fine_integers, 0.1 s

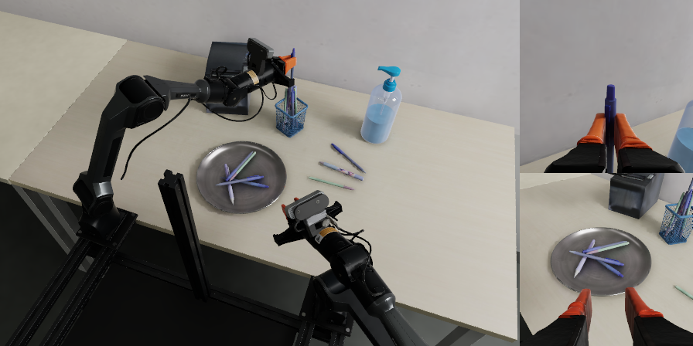R 121 -160 185, 61 70 -37, 77 -64 6, 30. L 541 -13 243, 86 -50 -6, -49 -86 10, 8. Camera -398 -278 1019, 56 21 -80, 36 -93 0
12078,-15953,18548,-20591,-10128,-14306,2955,54065,-1273,24314,19731,-4225,18157,773

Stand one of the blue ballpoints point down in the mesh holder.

12070,-15951,18546,-20586,-10129,-14310,2966,53294,-1516,19986,19724,-4626,18188,602
